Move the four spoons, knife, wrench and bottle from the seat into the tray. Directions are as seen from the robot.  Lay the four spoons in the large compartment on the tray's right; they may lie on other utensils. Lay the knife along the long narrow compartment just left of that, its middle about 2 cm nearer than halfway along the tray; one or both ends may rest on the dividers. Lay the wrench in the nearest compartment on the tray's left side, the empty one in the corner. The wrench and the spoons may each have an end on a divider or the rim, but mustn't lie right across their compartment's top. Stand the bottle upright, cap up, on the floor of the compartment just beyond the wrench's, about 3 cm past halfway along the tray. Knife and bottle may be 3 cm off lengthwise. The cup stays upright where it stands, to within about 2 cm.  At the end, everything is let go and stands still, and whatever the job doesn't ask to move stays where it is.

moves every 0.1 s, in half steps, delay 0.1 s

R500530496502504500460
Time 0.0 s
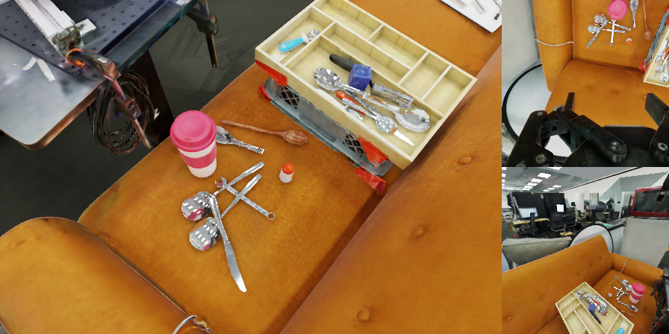C563 R480488329506596474556518581087e381434418

R501560490504508500460
R501562490504508498460
R502576484502510498460
R502582480502512496466
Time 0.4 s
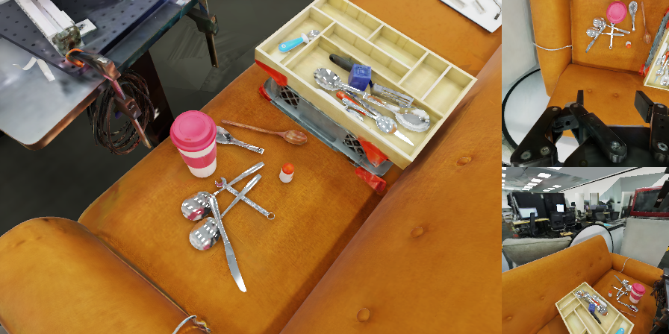C563 R480496328504597476557517580057e382433417

R502590480502514496475
R500574482502514496483
R500576482502514496493
R502580480502514496500
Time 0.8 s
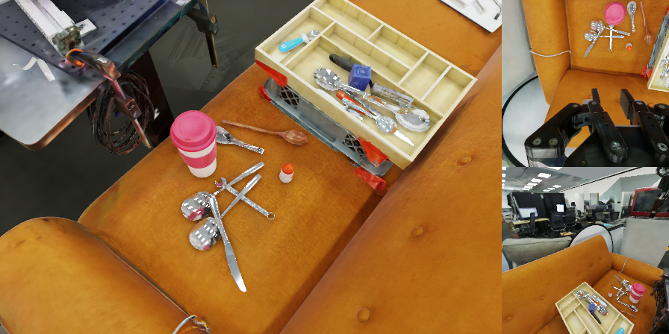C563 R480508326503598478562516577032e385432415

R502590478502514496500
R502576482502512496500
R502578482502514496500
R502580480502514496500
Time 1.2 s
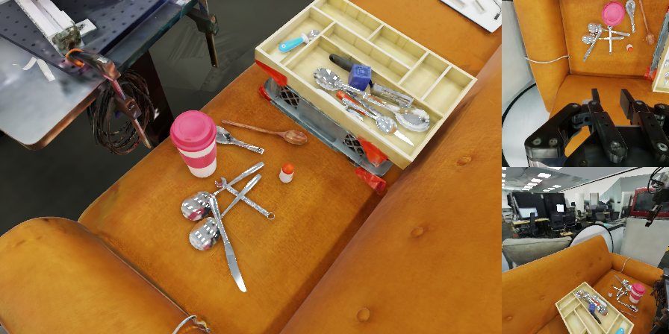C563 R480520324502598480566514574032e389430412

R502590478504516496500
R500576482502512496500
R502578480504514496500
R502582480502514496500
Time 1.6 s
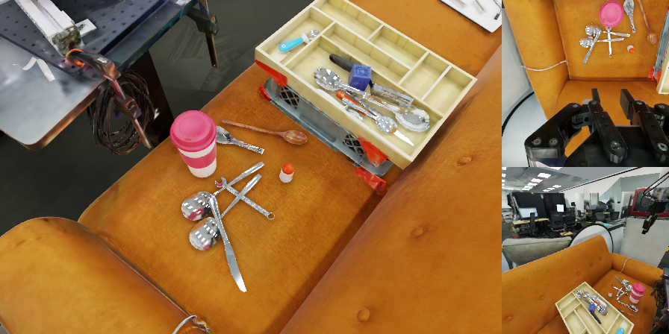C563 R480532322501598483570512571032e395428408

R502590478504516496500
R502576482502512496500
R502580482504514498500
R504582480502514496500
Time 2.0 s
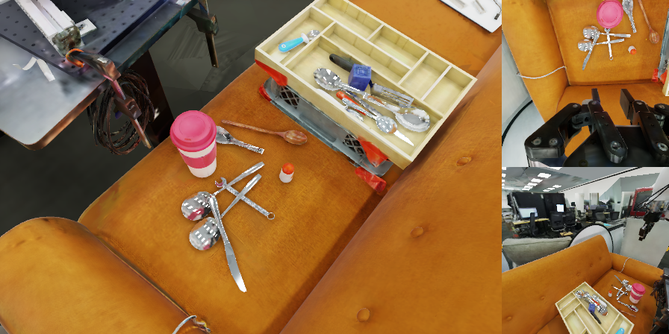C563 R480544320500599485574510567032e402426402

R504590478504516496500
R502576482502512496500
R502580480504514498500
R502584480504514496500
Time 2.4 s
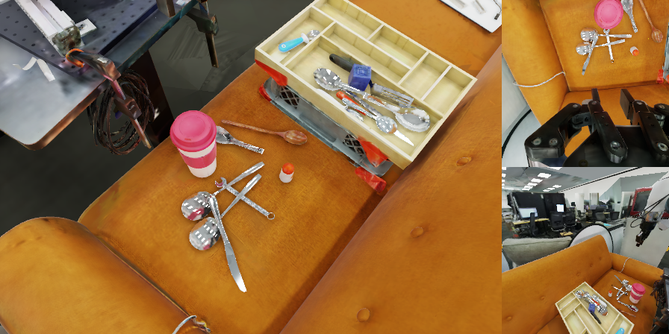C563 R480556319500599487577508563032e410426395

R504592478504516496500
R504578480504514496500
R504582480504514498500
R507584477504514498500
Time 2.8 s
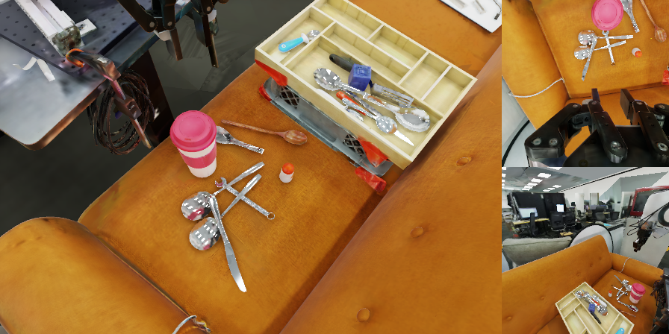C563 R479568317500599490580507559032e419427386

R507590473502516496500
R509574473502514496500
R507580473502514498500
R509584471504516498500
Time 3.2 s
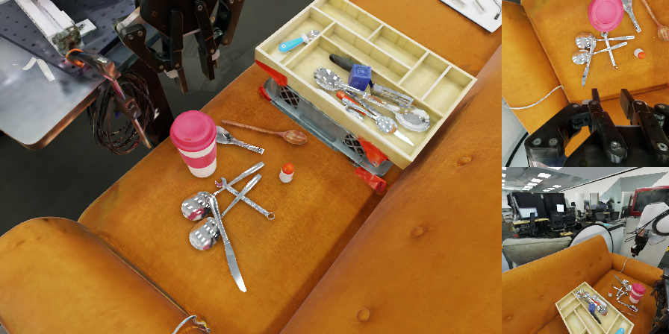C563 R479580316500600492584505555032e428430377

R510592469504516498500
R509578471502514498500
R511582471502512498500
R511586471502512498500
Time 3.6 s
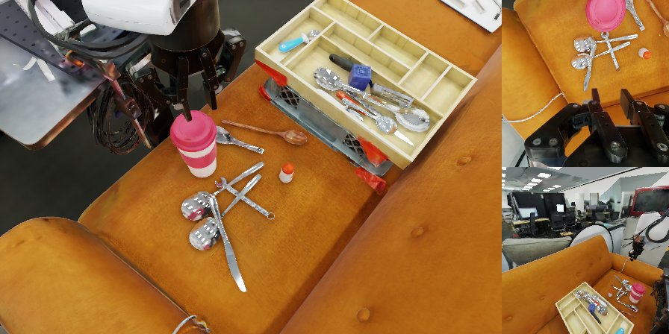C563 R479592314499600494587504549032e437436368

R513594471504514496500
R513580473502512496500
R511584471504512496500
R511588471504512496500
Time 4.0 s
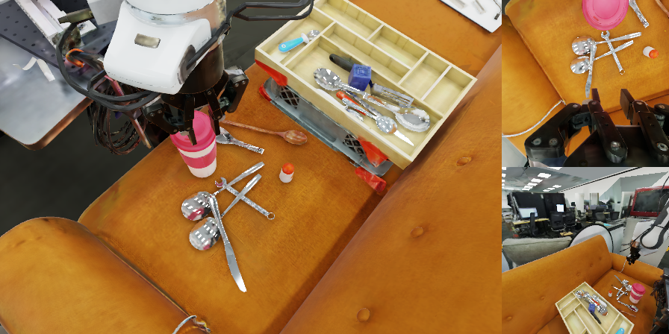C563 R479604312498600497590503544032e444443359

R514594469504512496500
R513580471502510496500
R514584469502510496500
R514588469502508496500
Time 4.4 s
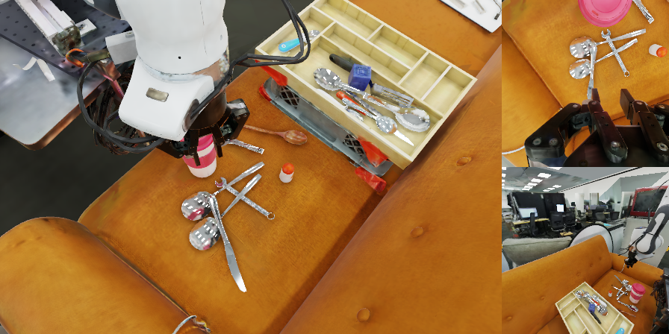C563 R479616309498600499592502539032e449452351

R514594467500508496500
R511580471500508496500
R512584469500506496500
R514586467
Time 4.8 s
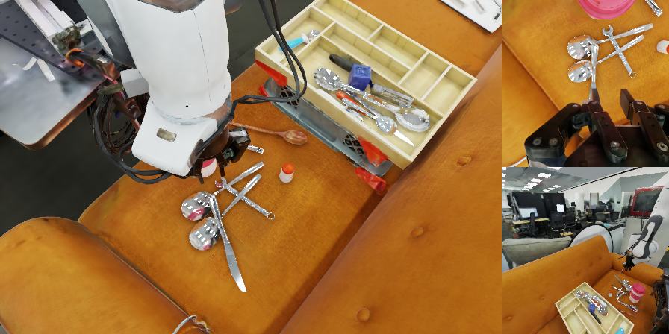C563 R479628307498600501593501536032e453463344

R514594465
R514580469
R512584467
R512588465
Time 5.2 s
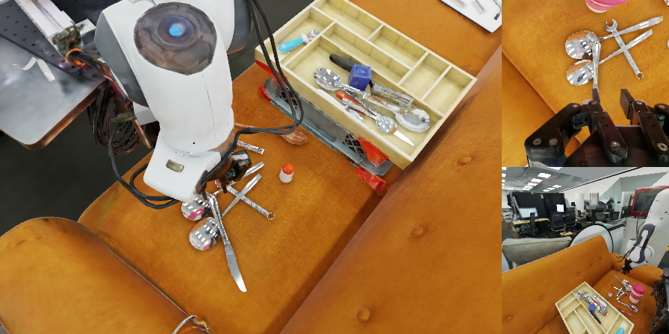C563 R480640304498600501594501535032e455474338

R512594461
R512580465
R512584465
R512588463
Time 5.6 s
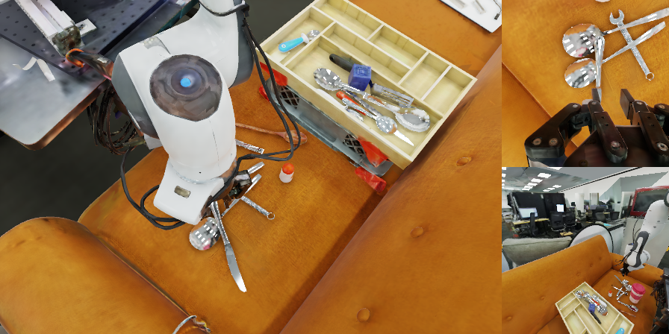C563 R480651301498600501594501534032e457485334

R512590461
R510580465
R510574467
R510564469
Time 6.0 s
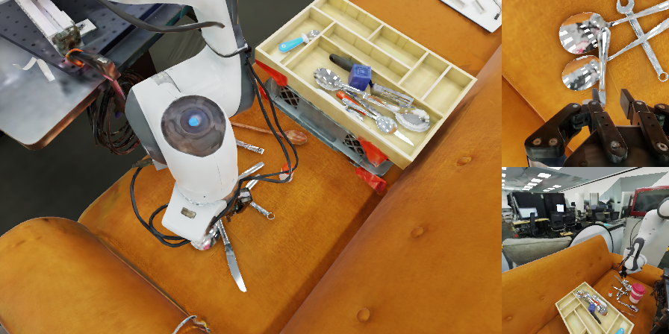C563 R480663298498600501594501534032e458496331

R511554471
R511546473
R511538477
R508532479
